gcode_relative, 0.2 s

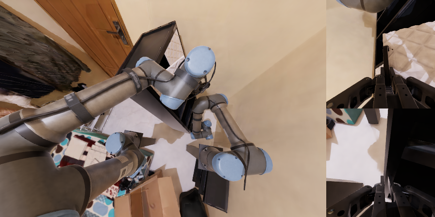R 231 -223 335, -24 48 -85, 97 20 -16, 11. L 442 -67 1143, 53 -2 -85, -43 85 -29, 13. Camera 71 -20 1598, 31 15 -94, 18 -98 -10

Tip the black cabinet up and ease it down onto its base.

T1 G91 G1 X-0.1 Y-0.6 Z-0.2 A0.0 B0.0 C0.0 S10.2
T2 G91 G1 X0.2 Y-2.1 Z-0.5 A0.3 B0.0 C0.4 S0.0
